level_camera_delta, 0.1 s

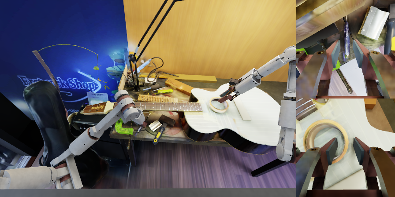R 388 545 491, -32 93 19, 52 1 85, 33. L -39 643 390, 15 96 25, 86 0 -51, 27. Base. Head 0 48. Camera 696, 0 75 67, 100 0 0

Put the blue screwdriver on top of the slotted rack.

R501475496499505500501 L498511504500500500501 B500500500 E500500
